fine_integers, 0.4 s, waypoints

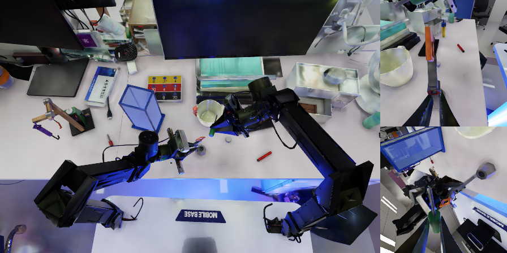R 282 -36 192, -20 86 -48, -32 -52 -79, 16. L 252 31 84, 31 -89 -33, -95 -33 0, 9. Camera 7 5 866, 38 5 -92, 5 -100 -4
28216,-3635,19212,-20813,2299,4119,1560,25180,3126,8407,17326,-12375,12303,905

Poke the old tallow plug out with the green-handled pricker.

28207,-3629,19199,-20798,2292,4101,0,25482,3118,8337,17451,-12299,12313,0
